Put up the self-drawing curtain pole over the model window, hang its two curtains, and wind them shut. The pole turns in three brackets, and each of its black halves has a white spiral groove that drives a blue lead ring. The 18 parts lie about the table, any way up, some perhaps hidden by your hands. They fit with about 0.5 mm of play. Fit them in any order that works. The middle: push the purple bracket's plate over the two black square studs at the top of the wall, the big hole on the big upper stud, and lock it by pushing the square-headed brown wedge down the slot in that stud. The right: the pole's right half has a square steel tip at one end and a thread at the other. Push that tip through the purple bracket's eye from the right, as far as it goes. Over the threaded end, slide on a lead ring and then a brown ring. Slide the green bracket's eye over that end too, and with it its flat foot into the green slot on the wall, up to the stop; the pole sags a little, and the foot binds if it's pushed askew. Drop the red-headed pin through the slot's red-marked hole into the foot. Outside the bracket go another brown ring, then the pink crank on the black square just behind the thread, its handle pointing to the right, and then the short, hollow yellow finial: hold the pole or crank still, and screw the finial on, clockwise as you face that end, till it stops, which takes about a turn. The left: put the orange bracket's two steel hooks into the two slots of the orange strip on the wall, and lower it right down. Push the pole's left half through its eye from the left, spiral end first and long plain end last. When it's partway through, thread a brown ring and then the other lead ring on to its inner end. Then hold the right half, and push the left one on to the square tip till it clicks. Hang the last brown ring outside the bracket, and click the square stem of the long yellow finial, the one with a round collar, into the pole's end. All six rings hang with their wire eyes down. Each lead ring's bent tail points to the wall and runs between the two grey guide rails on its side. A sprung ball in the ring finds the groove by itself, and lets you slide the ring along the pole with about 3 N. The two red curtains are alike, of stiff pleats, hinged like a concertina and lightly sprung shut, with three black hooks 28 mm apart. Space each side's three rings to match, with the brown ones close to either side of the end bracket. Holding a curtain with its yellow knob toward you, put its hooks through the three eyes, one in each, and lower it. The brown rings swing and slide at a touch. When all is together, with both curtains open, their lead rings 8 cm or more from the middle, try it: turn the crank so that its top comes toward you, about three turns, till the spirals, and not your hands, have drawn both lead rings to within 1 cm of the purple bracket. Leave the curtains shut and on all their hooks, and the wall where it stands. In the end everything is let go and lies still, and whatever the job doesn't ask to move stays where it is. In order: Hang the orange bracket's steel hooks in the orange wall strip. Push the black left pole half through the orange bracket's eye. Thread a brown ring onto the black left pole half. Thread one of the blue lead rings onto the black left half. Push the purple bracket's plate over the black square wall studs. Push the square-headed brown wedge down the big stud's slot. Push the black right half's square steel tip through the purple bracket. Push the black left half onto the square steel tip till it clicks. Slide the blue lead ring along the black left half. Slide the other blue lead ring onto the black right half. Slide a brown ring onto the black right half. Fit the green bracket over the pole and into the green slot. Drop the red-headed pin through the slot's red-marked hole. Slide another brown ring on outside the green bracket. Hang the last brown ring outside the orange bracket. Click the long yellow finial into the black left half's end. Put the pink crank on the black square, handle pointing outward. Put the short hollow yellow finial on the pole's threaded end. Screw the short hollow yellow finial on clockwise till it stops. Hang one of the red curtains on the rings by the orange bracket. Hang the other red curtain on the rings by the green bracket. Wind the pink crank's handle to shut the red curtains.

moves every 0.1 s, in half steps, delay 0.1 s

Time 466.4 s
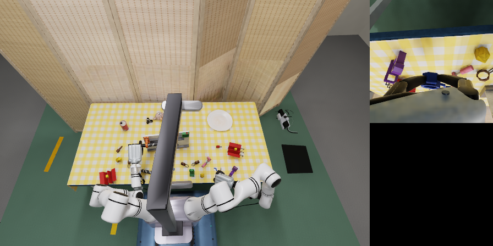C558 R562819345507584553400503509016e602728319 L433794386525564573490427567022e394767305

R490444525469510516490
R486446529469510516490
R484446531471510516490
R480448531471510516490
R478450535473510514490
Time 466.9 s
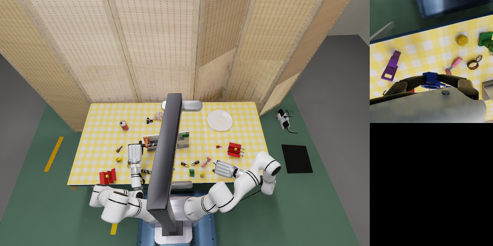C558 R558806351496597525402491520016e597712327 L433794386525564573490427567022e394767305

R470452536473512514490
R466454536471512514490
R461458537471512514490
R457460541471514514490
R451466539473514512490
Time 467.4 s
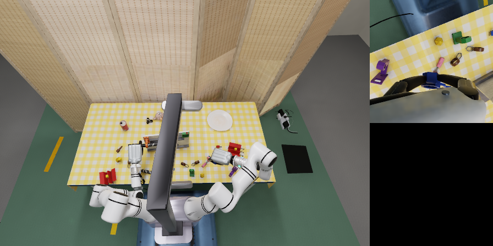C558 R549794360483598497407485535016e590701332 L433794386525564573490427567022e394767305

R447470537477514512490
R462482524483510509490
R460486525485510507490
R448484529481514509490
R448482527485512511490
